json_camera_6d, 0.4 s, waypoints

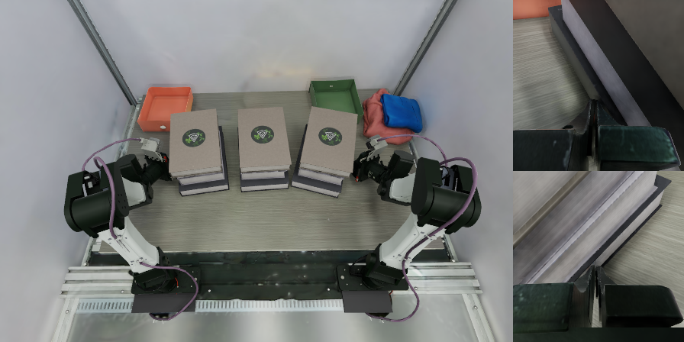R 332 -22 952, -52 -49 70, 85 -31 42, 0. L -295 -29 964, 42 -57 71, 90 21 -37, 0. Camera 853, -2 -50 -87
{"right": {"position": [0.332, -0.022, 0.952], "rotation": [-0.013, -0.817, -0.576, 0.855, -0.308, 0.418], "gripper": 0.000}, "left": {"position": [-0.295, -0.029, 0.964], "rotation": [-0.065, -0.796, -0.602, 0.903, 0.210, -0.375], "gripper": 0.000}}

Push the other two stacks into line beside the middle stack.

{"right": {"position": [0.297, -0.053, 0.956], "rotation": [-0.016, -0.806, -0.592, 0.818, -0.351, 0.456], "gripper": 0.000}, "left": {"position": [-0.251, -0.058, 0.971], "rotation": [-0.067, -0.807, -0.586, 0.854, 0.257, -0.453], "gripper": 0.000}}
